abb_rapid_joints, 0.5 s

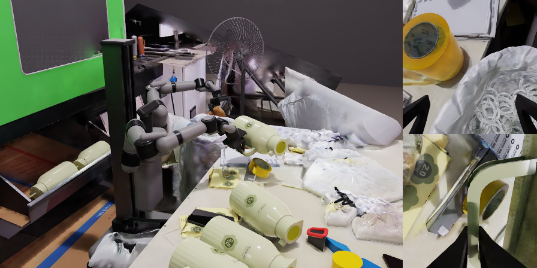R joints -81 52 -50 -112 3 1 -70, 515 -15 139, 33 39 -86, 56 65 51, 11. L joints -83 120 -66 -97 54 -14 -88, 301 439 173, 43 -55 -71, -89 -37 -25, 90. Torso joints 160. Base. Camera 844 -1658 830, -29 89 -34, 95 30 0
T_ROB_R: MoveAbsJ [-81.3,51.8,-49.5,-111.7,3.3,1.2,-70.5], vmax, fine, tool0;
T_ROB_R: g_MoveTo 11.0;
T_ROB_L: MoveAbsJ [-83.5,119.9,-65.6,-97.1,53.9,-13.9,-87.6], vmax, fine, tool0;
T_ROB_L: g_MoveTo 89.6;
Set_torso [160.0];
Set_base [0.0,0.0,0.0];

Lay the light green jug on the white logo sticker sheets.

T_ROB_R: MoveAbsJ [-81.7,45.4,-49.8,-112.9,3.3,-0.8,-70.7], vmax, fine, tool0;
T_ROB_R: g_MoveTo 0.0;
T_ROB_L: g_MoveTo 89.3;
Set_base [0.0,0.0,-0.1];
